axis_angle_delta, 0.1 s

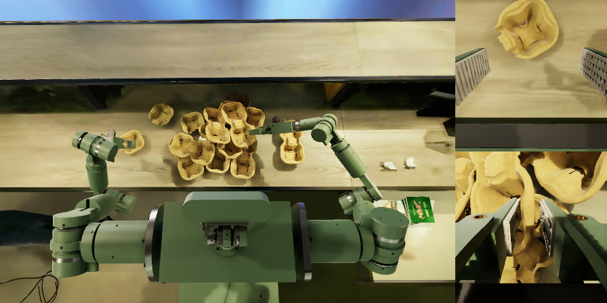R 480 -118 107, 18 73 -66, 31 -68 -67, 20. L 400 434 161, 32 0 -95, -1 -100 0, 85. Camera -40 -5 1270, 35 0 -94, 0 -100 -1

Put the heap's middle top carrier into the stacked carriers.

right position: 0.0 0.0 0.0; rotation: -0.02 -0.69 0.73 0.7; gripper: 0.4
